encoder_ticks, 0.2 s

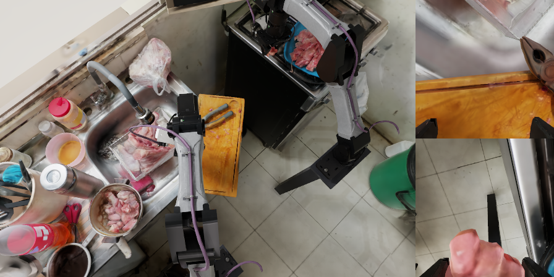R joints -6 138 134 -91 0 5, 444 -354 252, -7 1 -100, -20 -98 0, 42. L joints -34 113 94 -63 -8 -75, 353 98 251, 19 3 -98, 65 -75 11, 52. Camera 114 193 1064, 25 -19 -95, -63 -77 -1
1980,3613,3574,1017,2044,2110,42,1662,3338,3123,1336,1963,1197,52

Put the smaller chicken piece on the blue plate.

1856,3574,3577,997,2036,2153,0,1634,3480,3301,1272,1985,870,54
